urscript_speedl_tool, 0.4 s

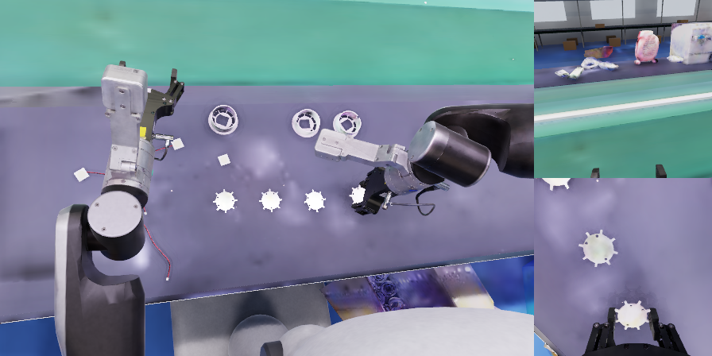R 323 670 152, 0 100 0, 38 0 92, 40. L -74 560 301, 4 27 96, 100 2 -5, 69. Camera 707, 19 95 25, 98 -20 0

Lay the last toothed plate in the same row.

speedl(in_tool([-0.005, -0.002, 0.041, 0.00, -0.01, 0.00]), a=5) # right
rq_move(116) # right
speedl(in_tool([0.000, 0.000, 0.000, 0.00, 0.00, 0.00]), a=5) # left
rq_move(0) # left
